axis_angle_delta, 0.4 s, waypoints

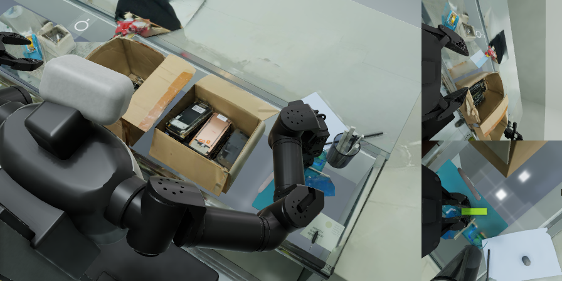R 485 -374 15, 0 0 -100, 75 -67 0, 20. L 269 443 275, 73 -32 -60, -39 -92 1, 92. Camera -163 -460 1216, 42 27 -87, 54 -84 0

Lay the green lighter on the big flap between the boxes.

right position: 0.0 0.0 1.6; rotation: -0.33 -0.92 0.19 0.1; gripper: 0.0
